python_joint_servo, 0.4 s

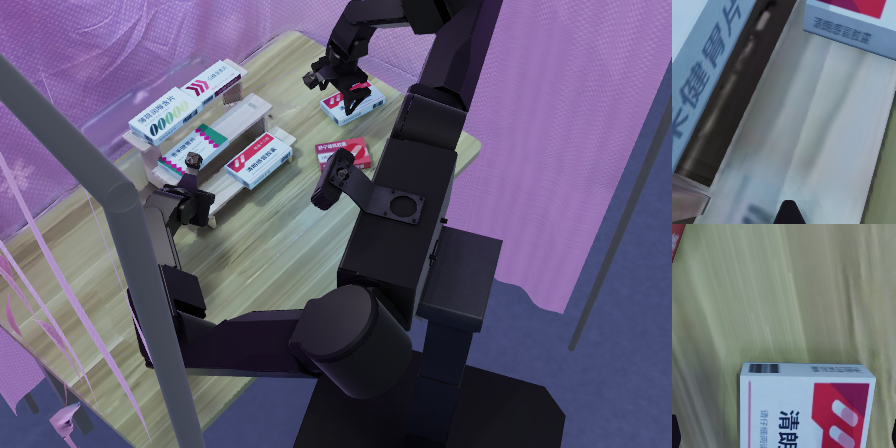R joints -10 90 37 -80 -45 53 26, 385 -562 70, 14 11 -98, 82 -56 5, 92. L joints 56 3 -70 55 48 -37 -42, 564 -202 55, -1 -69 -73, -100 1 0, 0. Torso joints 100. Base. Camera -31 743 1423, 18 -57 -80, -95 -30 0
right.servo_j([-0.172, 1.568, 0.645, -1.397, -0.794, 0.919, 0.451])
right.gripper.move(0.092)
left.servo_j([0.974, 0.052, -1.218, 0.969, 0.832, -0.647, -0.739])
left.gripper.move(0.000)
torso.move(0.100)
base.move(0.000, 0.000, 0.000)

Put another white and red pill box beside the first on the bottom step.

right.servo_j([-0.172, 1.555, 0.643, -1.274, -0.730, 1.026, 0.395])
left.servo_j([0.966, 0.042, -1.224, 0.978, 0.829, -0.642, -0.749])
